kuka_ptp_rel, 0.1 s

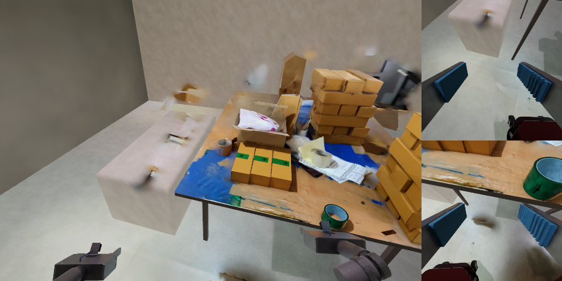R joints 113 -87 73 78 -7 -54 -157, 510 -387 58, 73 -3 -68, -5 -100 -1, 74. L joints -78 -89 105 -100 20 43 -23, 465 379 2, 74 2 -67, 2 -100 -1, 74. Torso joints 222. Base. Head 0 32. Camera 53 -2 739, 85 0 -53, 0 -100 0

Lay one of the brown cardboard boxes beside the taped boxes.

SET_base({forward 1.5, left 4.1, turn_left 0.56})
